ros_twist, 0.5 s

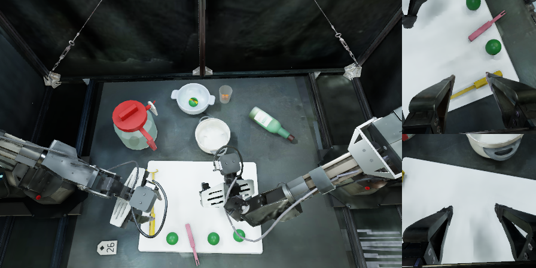R -19 -29 59, 57 31 -76, 26 -95 -20, 63. L -93 145 84, -19 -56 -81, -94 35 -2, 47. Camera -223 11 811, 44 0 -90, -3 -100 -1

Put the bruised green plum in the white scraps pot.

right_twist: {linear: {x: 0.000, y: 0.000, z: 0.000}, angular: {x: 0.00, y: 0.00, z: 0.00}}
right_gripper: {position: 0.063}
left_twist: {linear: {x: -0.061, y: -0.022, z: -0.025}, angular: {x: 0.13, y: -0.03, z: -0.16}}
left_gripper: {position: 0.046}
